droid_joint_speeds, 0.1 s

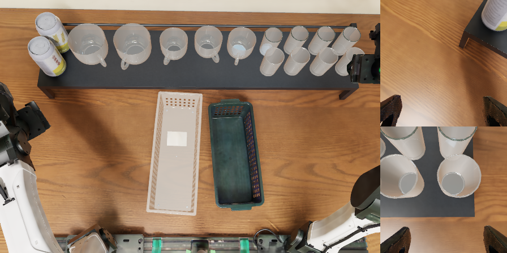R joints -22 107 101 -54 -11 -22, 443 -406 213, 50 -1 -86, 3 -100 3, 63. L joints 30 70 61 -40 0 0, 290 427 220, 54 33 -77, 52 -85 0, 70. Camera 45 52 928, 31 -2 -95, 0 -100 3

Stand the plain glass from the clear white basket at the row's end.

[0.26, -1.30, -1.55, 0.64, 0.15, 0.55, 0.24, 0.00, 0.00, 0.00, 0.00, 0.00, 0.00, 0.23]
